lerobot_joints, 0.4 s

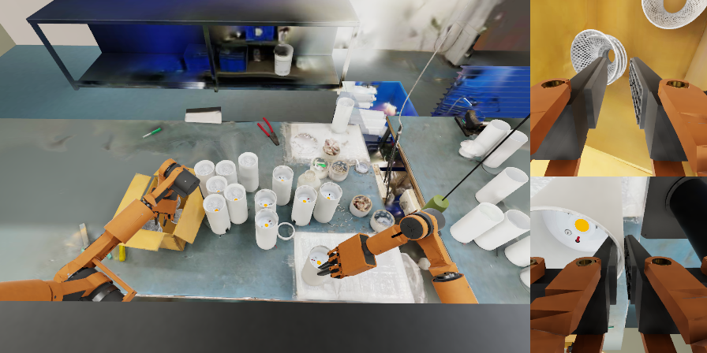R joints 110 -73 -106 -96 47 100 115, 303 -171 165, 1 42 -91, -100 1 0, 5. L joints -110 -93 123 -73 9 103 -30, 489 380 122, 0 36 -93, 0 -93 -36, 18. Torso joints 150. Base. Camera 58 1 943, 61 0 -79, 1 -100 0
{"right_j1.pos": 109.8, "right_j2.pos": -72.5, "right_j3.pos": -106.4, "right_j4.pos": -95.7, "right_j5.pos": 46.9, "right_j6.pos": 99.8, "right_j7.pos": 114.9, "right_grip.pos": 8, "left_j1.pos": -109.9, "left_j2.pos": -92.6, "left_j3.pos": 123.4, "left_j4.pos": -73.4, "left_j5.pos": 9.3, "left_j6.pos": 102.9, "left_j7.pos": -30.1, "left_grip.pos": 25, "t1.pos": 150.0, "forward.pos": 0.0, "left.pos": 0.0, "turn_left.pos": 0.0}

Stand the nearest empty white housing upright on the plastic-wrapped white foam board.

{"right_j1.pos": 109.8, "right_j2.pos": -72.6, "right_j3.pos": -106.5, "right_j4.pos": -95.7, "right_j5.pos": 46.7, "right_j6.pos": 99.8, "right_j7.pos": 114.7, "right_grip.pos": 42, "left_j1.pos": -109.8, "left_j2.pos": -92.2, "left_j3.pos": 123.2, "left_j4.pos": -72.0, "left_j5.pos": 9.2, "left_j6.pos": 100.9, "left_j7.pos": -30.2, "left_grip.pos": 27, "t1.pos": 150.0, "forward.pos": -0.1, "left.pos": 0.1, "turn_left.pos": 0.0}
